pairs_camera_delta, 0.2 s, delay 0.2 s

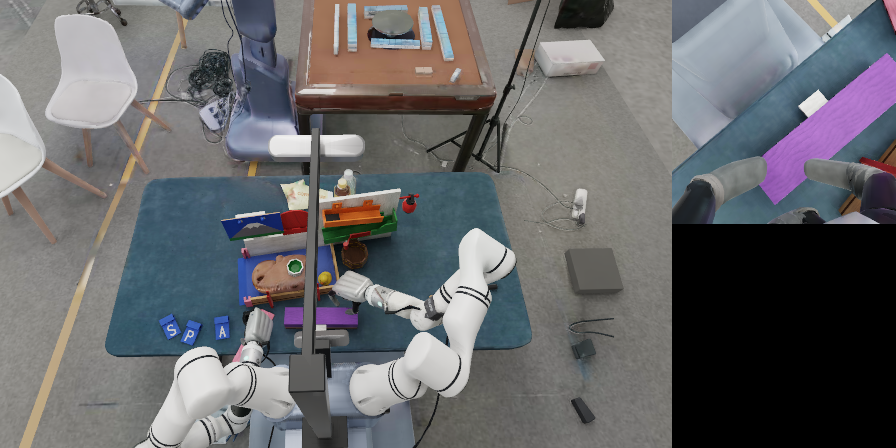R 20 250 1173, -25 75 61, -77 -54 34, 25, tips 2 97 122, -13 120 150, -15 79 83, -30 81 74, -49 81 77. L -270 329 1225, -39 35 85, 38 -78 49, 59, tips 8 83 133, 26 134 148, 27 71 84, 38 80 72, 51 86 60. Camera 1290, 0 -52 -85

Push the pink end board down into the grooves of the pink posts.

R: position x=+0 y=+0 z=+0 rotation rx=-0.1 ry=+0.0 rz=-0.1 grip=+8 thumb thumb_x=+0 thumb_y=+0 thumb_z=-1 index index_x=+0 index_y=+0 index_z=+0 ring ring_x=+0 ring_y=+0 ring_z=+0 little little_x=+0 little_y=+0 little_z=+0 | L: position x=+1 y=+9 z=+12 rotation rx=+0.0 ry=+0.9 rz=-0.9 middle middle_x=+0 middle_y=+0 middle_z=+0 ring ring_x=+0 ring_y=+0 ring_z=+0
